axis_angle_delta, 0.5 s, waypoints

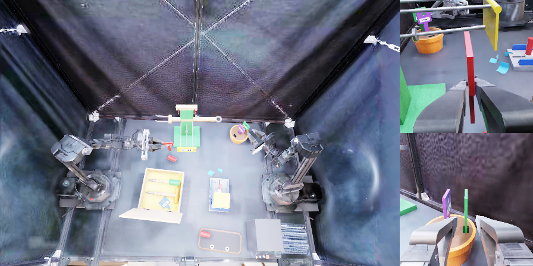R 311 -317 107, 81 57 -9, 58 -82 1, 26. L 198 142 160, 3 -100 -8, -100 -3 0, 4. Camera -228 18 1229, 42 -4 -91, 1 -100 5

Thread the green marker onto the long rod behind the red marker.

right position: 2.4 1.6 -0.3; rotation: 0.95 0.30 -0.03 0.2; gripper: 2.1
left position: 0.0 0.0 0.0; rotation: -0.15 -0.99 0.07 0.1; gripper: 0.0
